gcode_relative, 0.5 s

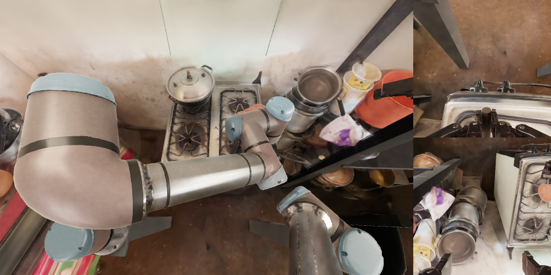R 369 -451 523, 48 1 -88, -1 100 1, 87. L 300 -193 170, -19 -1 -98, -10 100 1, 14. Camera 76 0 861, 43 4 -90, 4 -100 -2

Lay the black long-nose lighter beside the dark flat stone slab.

T2 G91 G1 X-1.3 Y13.8 Z34.4 A-0.8 B-2.9 C-3.0 S0.1
